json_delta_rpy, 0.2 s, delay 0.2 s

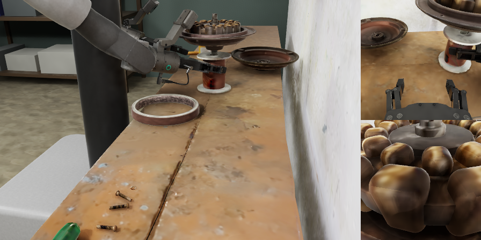R 284 112 63, 65 71 -27, 74 -68 1, 63. L 162 218 72, 95 -10 -28, -10 -99 -1, 72. Camera 429 -897 330, -22 90 -39, 97 23 -3

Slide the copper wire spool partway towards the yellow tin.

{"right": {"position": {"x": -2.4, "y": 3.1, "z": -0.1}, "rotation": {"roll": -0.2, "pitch": -0.4, "yaw": -0.1}, "grip": 0.69}}
